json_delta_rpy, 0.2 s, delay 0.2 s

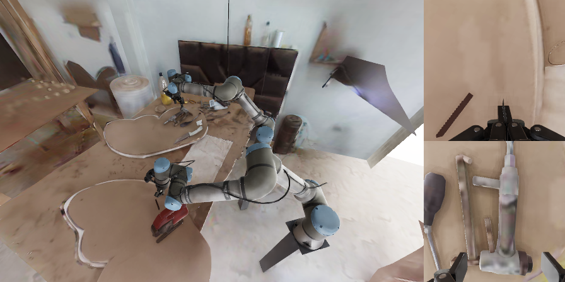R 567 -888 178, -3 -3 -100, 59 -81 0, 87. L 758 -98 58, 19 -9 -98, -57 -82 -4, 1. Camera 580 462 1005, -17 -69 -70, -97 23 0

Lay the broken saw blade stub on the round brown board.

{"left": {"position": {"x": -0.7, "y": 0.2, "z": -0.9}, "rotation": {"roll": 0.0, "pitch": 0.3, "yaw": 0.1}, "grip": 0.23}}
